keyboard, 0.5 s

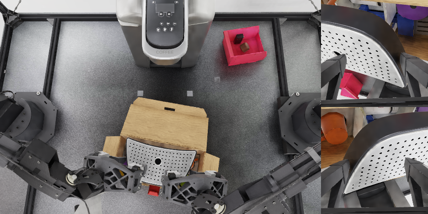R 35 663 5, -33 88 35, -94 -35 -1, 64. L -86 666 30, 47 85 22, -86 40 30, 63. Camera 815, -2 96 27, 100 2 0

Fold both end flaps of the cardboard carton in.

R> d3 f15 w3 i1 j1 x2 L> f12 w3 i1 j1 x1
